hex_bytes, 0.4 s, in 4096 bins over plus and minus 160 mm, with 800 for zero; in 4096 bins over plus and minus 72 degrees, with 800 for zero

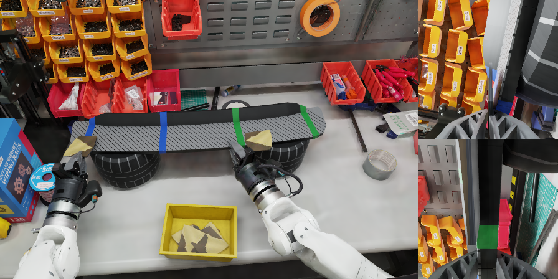R 54 703 584, -45 0 89, 0 100 0, 13. L -348 691 546, -3 -2 100, 19 98 3, 0. Camera 849, 0 76 66, 100 0 0

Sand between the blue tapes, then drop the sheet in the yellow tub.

800800800800800800F65D1992D7D38017F87F0FFF
